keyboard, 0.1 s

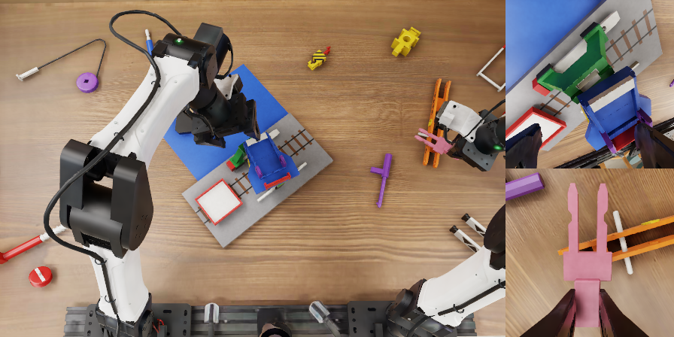R 402 813 303, -21 97 15, 54 -1 84, 17. L -36 764 311, 40 90 -17, 92 -40 6, 68. Camera 890, -1 95 31, 100 1 0

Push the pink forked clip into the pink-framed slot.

R> a8 w5 q2 x17 L> a1 f1 w1 e1 l1 x1
